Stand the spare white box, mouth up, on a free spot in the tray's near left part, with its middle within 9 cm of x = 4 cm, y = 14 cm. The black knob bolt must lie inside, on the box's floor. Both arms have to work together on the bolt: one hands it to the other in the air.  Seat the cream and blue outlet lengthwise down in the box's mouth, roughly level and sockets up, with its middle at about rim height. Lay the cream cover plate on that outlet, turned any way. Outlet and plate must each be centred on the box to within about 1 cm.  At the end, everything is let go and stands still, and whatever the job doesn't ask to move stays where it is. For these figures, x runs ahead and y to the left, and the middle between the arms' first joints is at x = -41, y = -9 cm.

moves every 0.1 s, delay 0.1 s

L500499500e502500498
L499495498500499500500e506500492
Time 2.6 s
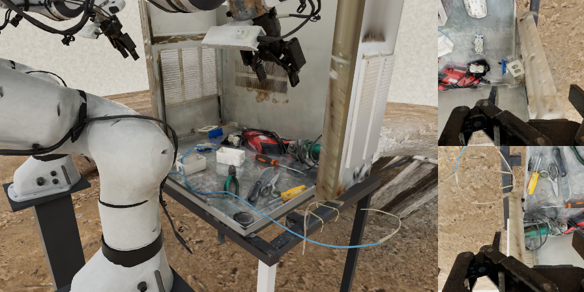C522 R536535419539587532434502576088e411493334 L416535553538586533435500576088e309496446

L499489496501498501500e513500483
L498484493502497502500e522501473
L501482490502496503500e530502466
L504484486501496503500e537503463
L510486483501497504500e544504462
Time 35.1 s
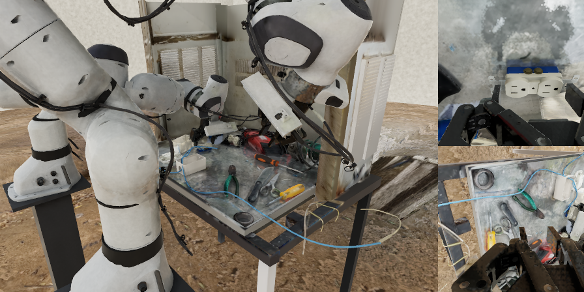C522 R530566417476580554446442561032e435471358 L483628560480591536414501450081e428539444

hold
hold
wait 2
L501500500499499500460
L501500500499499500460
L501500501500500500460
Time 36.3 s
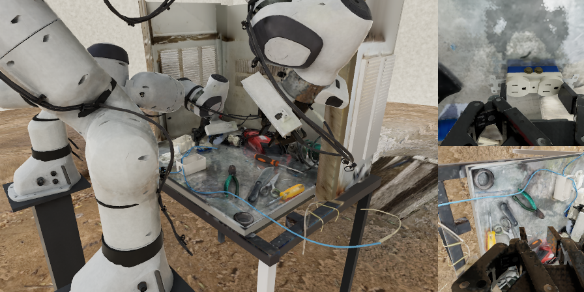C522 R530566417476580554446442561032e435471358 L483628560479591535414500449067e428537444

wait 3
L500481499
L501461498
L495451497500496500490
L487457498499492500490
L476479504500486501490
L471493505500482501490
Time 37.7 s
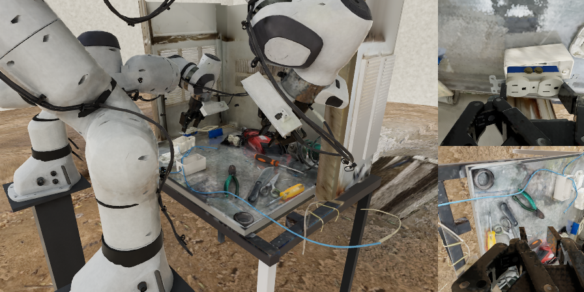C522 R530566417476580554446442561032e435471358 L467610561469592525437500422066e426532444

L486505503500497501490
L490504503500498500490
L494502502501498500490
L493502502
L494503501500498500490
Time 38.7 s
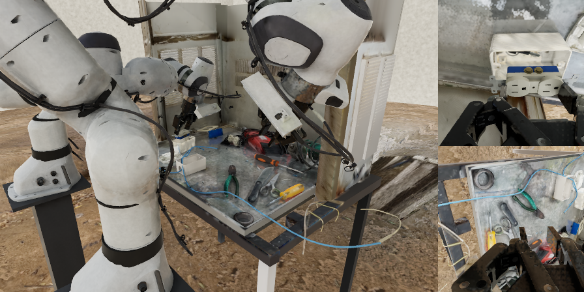C522 R530566417476580554446442561032e435471358 L458614563466591522445500417066e426533443

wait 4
L501505500
L501510500
L501512501
L500510502501499501490
L501506501
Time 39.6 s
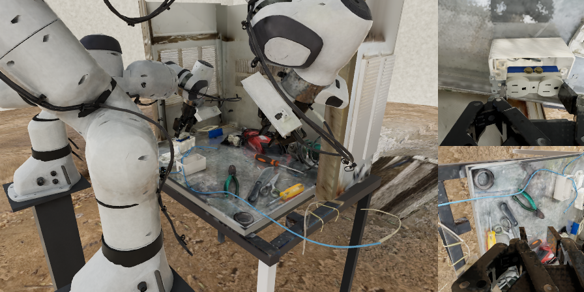C522 R530566417476580554446442561032e435471358 L459617563466591523444500417066e427534443

L501506501
L501506501
L500508501
L501506501
L501503501
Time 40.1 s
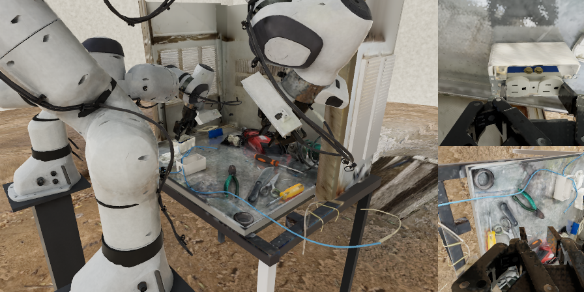C522 R530566417476580554446442561032e435471358 L459620563466591523445500417066e427535444

hold
hold
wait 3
L500500500500500500514
L500500500500500500513
L500500500500500500513
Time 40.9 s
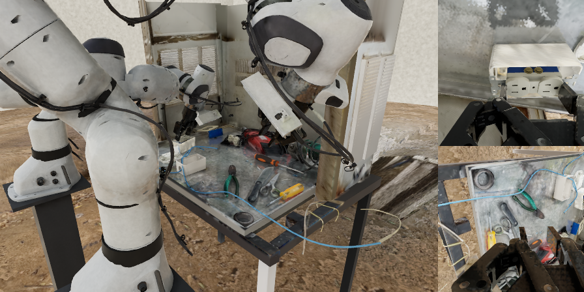C522 R530566417476580554446442561032e435471358 L459621563466591523445500417070e427535444

L500500500500500500507
L502481503498503500500
L504462506497506501500
L507466510495511501493
L509485514494515502493
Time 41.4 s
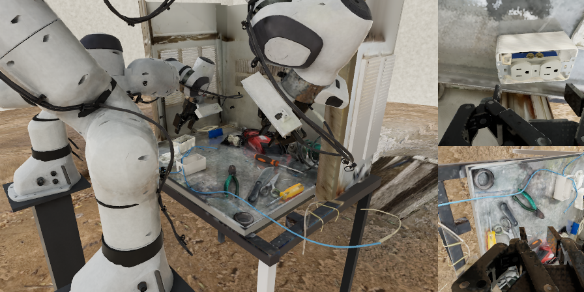C522 R530566417476580554446442561032e435471358 L460611565467592523439498421078e428533445

L509501518494516503490
L510501518494516503495
L512497516493517502492
L511497516494517502495
L510499517494516502492
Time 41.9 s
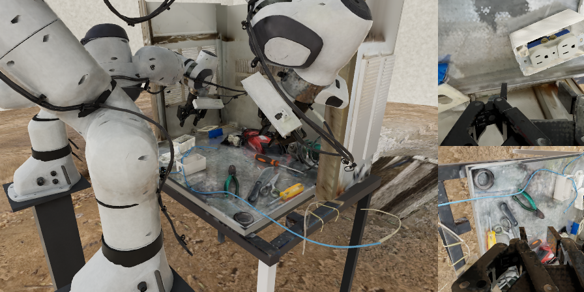C522 R530566417476580554446442561032e435471358 L465609574470593521418486444064e431527455

L510499517494516502495
L511499518494517502491
L511499518494517503494
L510500518494517503489
L510501519493516502493
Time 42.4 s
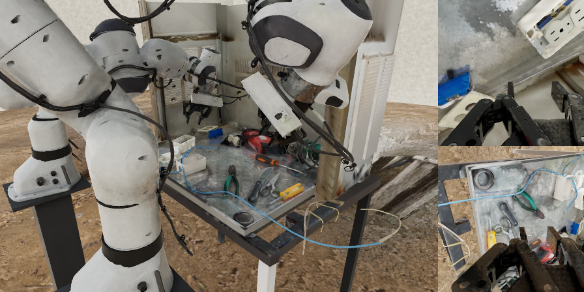C522 R530566417476580554446442561032e435471358 L470609583472594520406478474050e433524466

L510500519493516502488
L510500520493517502493
L510501519494517502488
L509502520494516502492e504503525
L509502520494516503484
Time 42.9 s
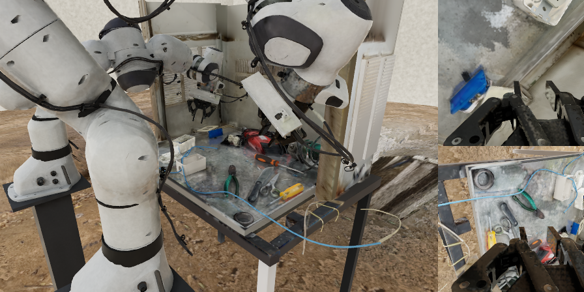C522 R530566417476580554446442561032e435471358 L475610595475595517404473511031e435523481

L509503521493517503490
L510504522494517502483
L509503522494516502490
L506502512496509502492
L504506508498504501496
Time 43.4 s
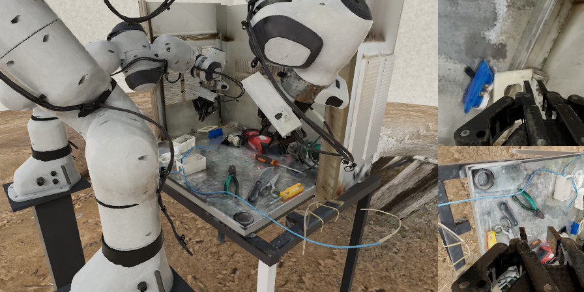C522 R530566417476580554446442561032e435471358 L479612605476596513412473538012e436525493

L503509507500503501500
L503511508500503500500
L503508508
L503505506499502500500
L503504505
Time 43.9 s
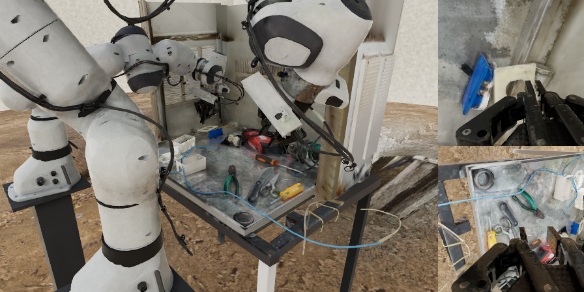C522 R530566417476580554446442561032e435471358 L480616609476596513414473543008e436529499

L502506504499502500500
L502505505
L502504505499502500500
L502502503
hold
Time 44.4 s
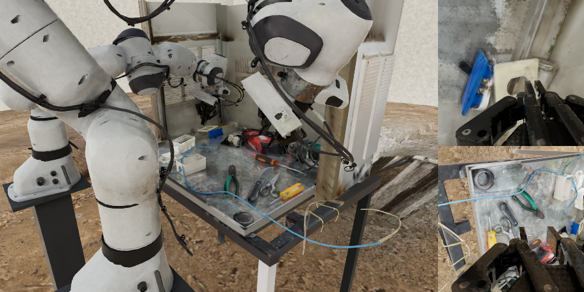C522 R530566417476580554446442561032e435471358 L481619611476596512415473546008e436530502

hold
hold
hold
hold
hold
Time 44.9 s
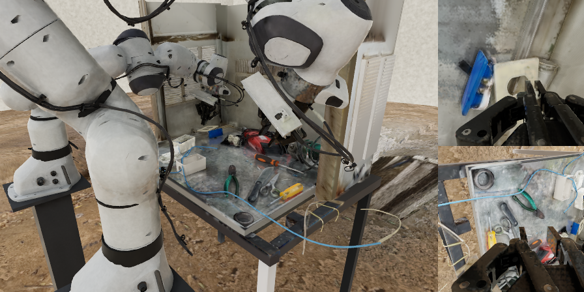C522 R530566417476580554446442561032e435471358 L481619611476596512415473546008e436531502

hold
L501509500500499500500
L501517501
L501520502
L502513504
L500505499
L497505495
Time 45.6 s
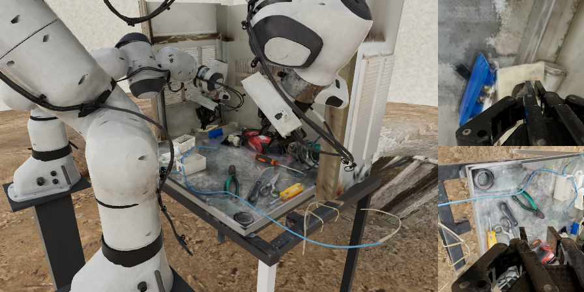C522 R530566417476580554446442561032e435471358 L481625611475596512415472545008e436533502

L495505494
L495505494
L496505494
L495505493
L495505493
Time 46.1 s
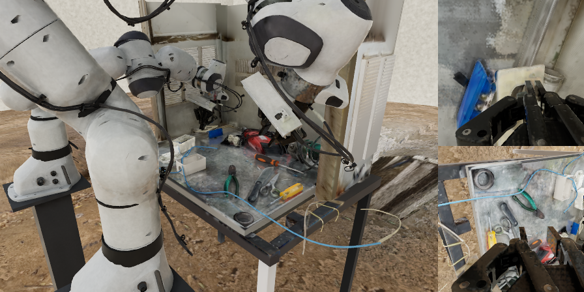C522 R530566417476580554446442561032e435471358 L478625609475596512415472545008e437532500

L497505495
L500505497
L501505498
L501505498
L501505498
L501505498
L501505499
L501505499
L501505499
L501505499
L501505499
L501505499
L501505499
L502492496500499498513
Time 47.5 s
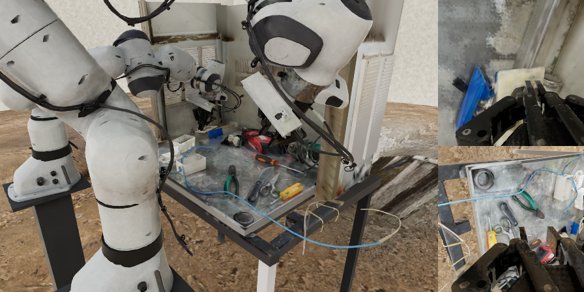C522 R530566417476580554446442561032e435471358 L477625608475596512415472545008e437531498

L503480493499499497513
L504478489499500496529
L503485490499501497521
L502495491500500497539
L503495492500500496531
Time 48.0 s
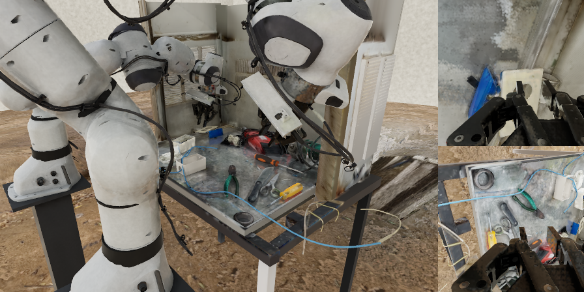C522 R530566417476580554446442561032e435471358 L479618604480597511414477545034e436525494

L503491490500500495540
L503490490500501495534
L502495495500501498525
L501498500500500499516
L500499503500500500507
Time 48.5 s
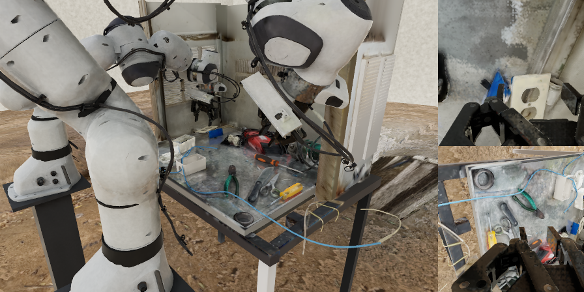C522 R530566417476580554446442561032e435471358 L481616599486598510413483546077e435521489

L500499502
hold
L501499501
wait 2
L494506499494501501500
L489513496488502503500
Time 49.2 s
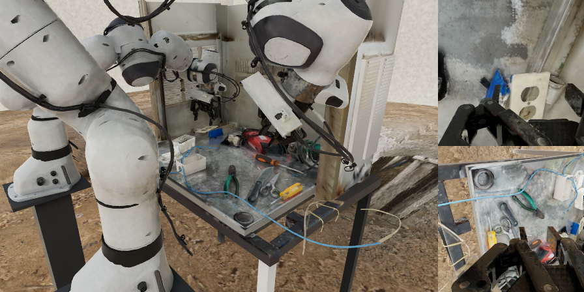C522 R530566417476580554446442561032e435471358 L480616599485599508413483546081e435521492

L487519498485503503500
L490519498487503502500
L495513497493502502500
L500512498
L503511498
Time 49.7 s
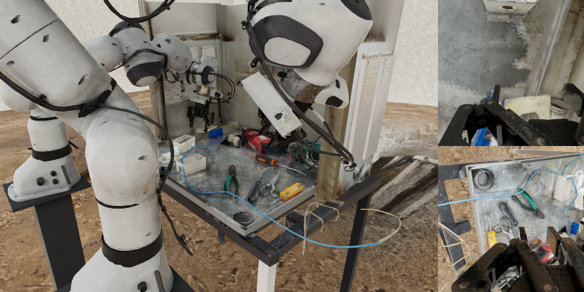C522 R530566417476580554446442561032e435471358 L475624597482598491415489552081e434524502

L500513500
L500510501
L502507502
L504506503
L504507504
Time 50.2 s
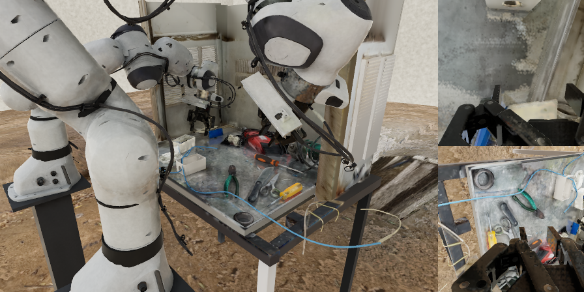C522 R530566417476580554446442561032e435471358 L475629598481598491415489552081e435526502

L503507504
L503506503
L503504502
L502502501
L502501501
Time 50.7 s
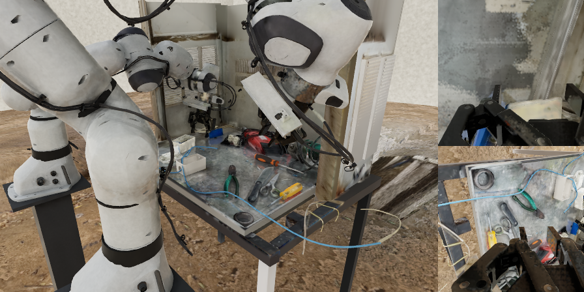C522 R530566417476580554446442561032e435471358 L476631599481598491415489552081e435529504

hold
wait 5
L500500500499500500460
L500500500499500500460
L500500500499500500460
L500500499500500500460
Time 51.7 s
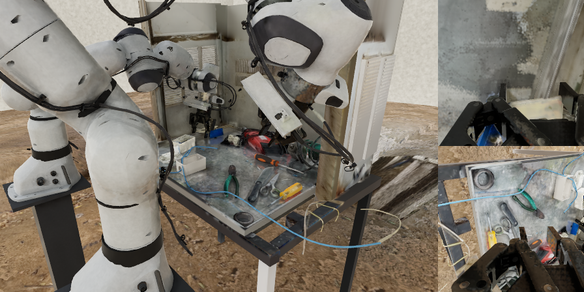C522 R530566417476580554446442561032e435471358 L476632599482598490415490552067e435529505

L500500499500500500460
L500500499500500500460
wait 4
L500486499
L500472499
L500454492
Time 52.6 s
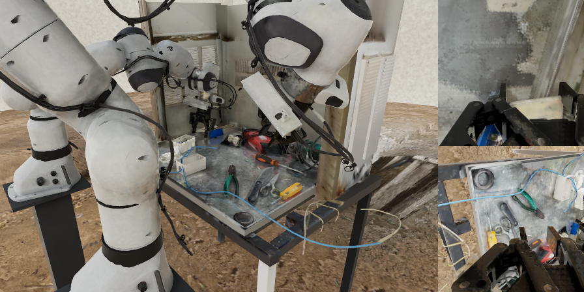C522 R530566417476580554446442561032e435471358 L476629599482598490415490552067e434527504

L499449485
L493466474502500502490
L487485469503499503490
L484495468503499503490
L490495483
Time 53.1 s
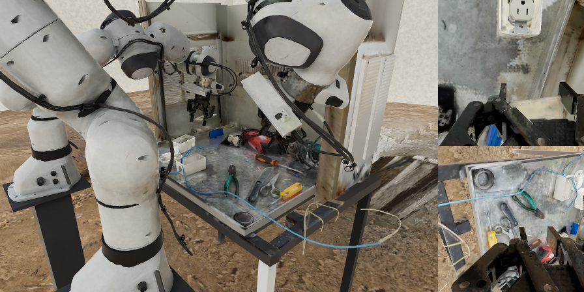C522 R530566417476580554446442561032e435471358 L474612588480598492415487551067e432516492

L490492483501500501490
L486494479502500502490
L483494467503500502490e492491461
L490494478e494495471
L488497482501499501490
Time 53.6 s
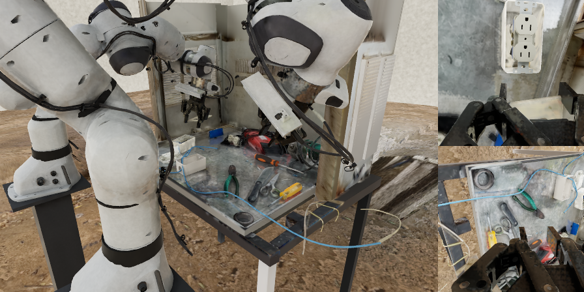C522 R530566417476580554446442561032e435471358 L468609573477597495415483550067e429510475

L484500482
L481499470501500502490
L489497478
L488499482503500501490
L484501483
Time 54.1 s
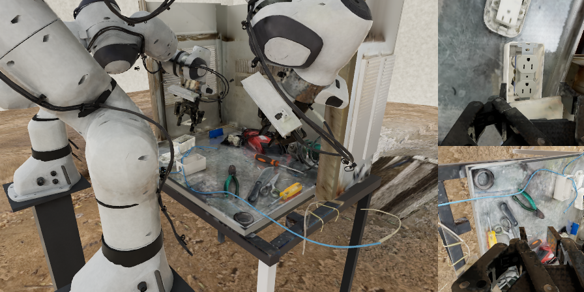C522 R530566417476580554446442561032e435471358 L462609563475597496416480550067e425507464

L481501476501499501490
L488500478
L492504487
L493507493
L494508493501500500490
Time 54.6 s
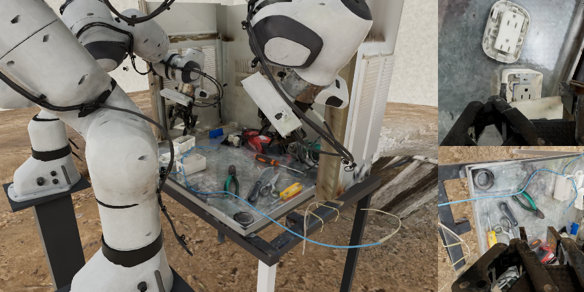C522 R530566417476580554446442561032e435471358 L455612553474596497415478548067e421505455

L497506492e498504490
L498504494
L497504497
L497503497
L498503496
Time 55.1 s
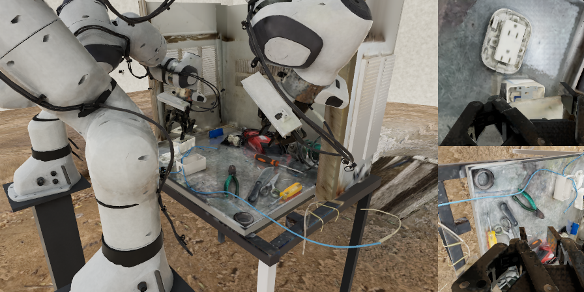C522 R530566417476580554446442561032e435471358 L453614550473596497415478548067e420507451

L498504495
L499503497501500501490
hold
hold
hold
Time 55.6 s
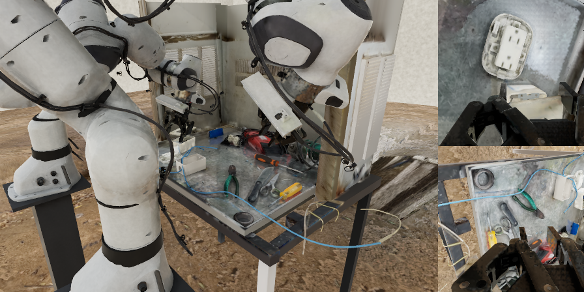C522 R530566417476580554446442561032e435471358 L452616548473596498415477548067e419507450

hold
hold
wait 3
L500506500
L500511500
L500513501
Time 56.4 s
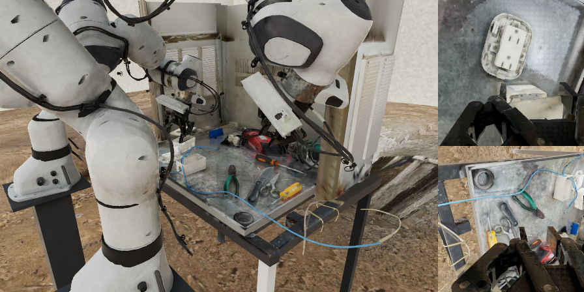C522 R530566417476580554446442561032e435471358 L452617548472596498415476548067e420507450

L501510501
L501506501
L501506501
L501508501
L501509501
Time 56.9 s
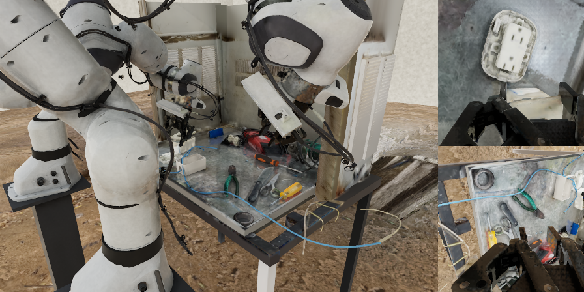C522 R530566417476580554446442561032e435471358 L452621548472596498415476548067e421509451

L501506501
L501502501
hold
hold
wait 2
L500501500500500499519
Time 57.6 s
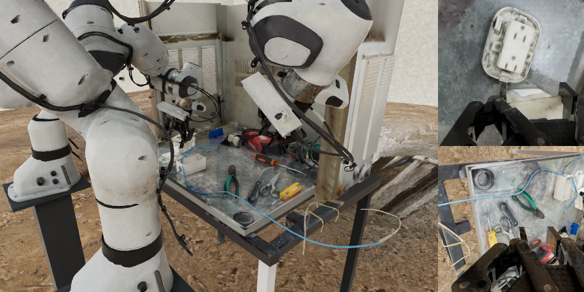C522 R530566417476580554446442561032e435471358 L452623548472596498415477548067e422510451

L500500500500500500519
L499500500500501500519
L500499499500501500512
L506478500
L511457501501500498500
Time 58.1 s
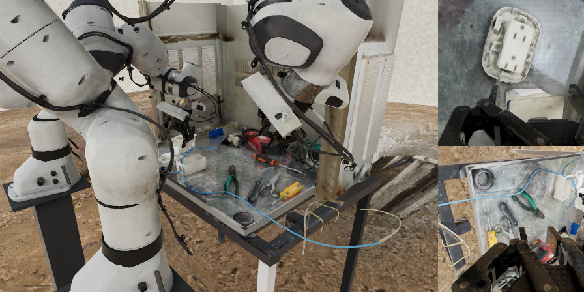C522 R530566417476580554446442561032e435471358 L453622549473596499416477548086e421509451

L514444504503500492500
L509449508506500487500
L505455511508500485500
L507455510508500485500
L505473505504501491500
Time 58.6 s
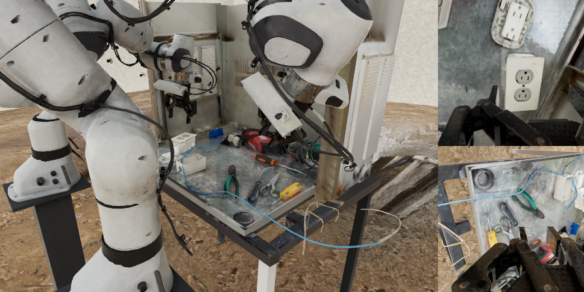C522 R530566417476580554446442561032e435471358 L459593554494599511412490546086e411500445

L500494501
L499505500e504505499
L501501502e504505498
hold
hold
